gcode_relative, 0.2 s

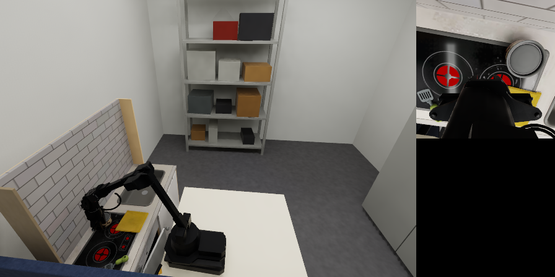R 362 -22 74, 0 1 -100, 19 -98 -1, 24. Camera -149 466 806, 11 -86 -50, -99 -13 0

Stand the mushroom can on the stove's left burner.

G91 G1 X12.0 Y-10.9 Z-0.7 A-0.3 B-0.4 C-1.8 S23.6
